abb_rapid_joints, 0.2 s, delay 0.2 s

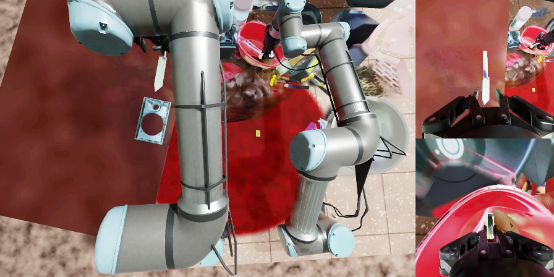R joints 93 -31 41 -99 -91 -88, 836 -77 41, -3 -2 -100, -100 -3 3, 19. L joints 90 -60 42 -71 -90 -168, 678 383 391, -1 1 -100, -22 -98 -1, 50. Camera 373 246 896, 6 -2 -100, -5 -100 1
T_ROB_R: MoveAbsJ [93.1,-30.6,41.2,-98.9,-91.0,-88.4], vmax, fine, tool0;
T_ROB_R: g_MoveTo 18.9;
T_ROB_L: MoveAbsJ [89.6,-60.3,42.1,-70.9,-89.6,-167.6], vmax, fine, tool0;
T_ROB_L: g_MoveTo 50.0;

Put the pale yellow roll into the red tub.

T_ROB_R: MoveAbsJ [93.1,-31.1,40.9,-97.9,-91.0,-88.4], vmax, fine, tool0;
T_ROB_R: g_MoveTo 36.9;
